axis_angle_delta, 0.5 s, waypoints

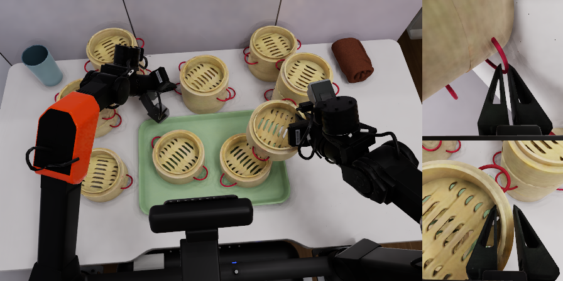R 301 -231 168, 78 14 -61, 17 -98 -1, 15. L 508 71 30, 34 -67 -66, -10 67 -74, 5. Camera -31 -15 832, 41 -1 -91, -7 -100 -2

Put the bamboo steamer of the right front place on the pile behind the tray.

right position: 15.5 12.5 -0.1; rotation: -0.06 -0.16 0.99 5.9; gripper: 0.0
left position: 0.0 0.0 0.0; gripper: 0.0
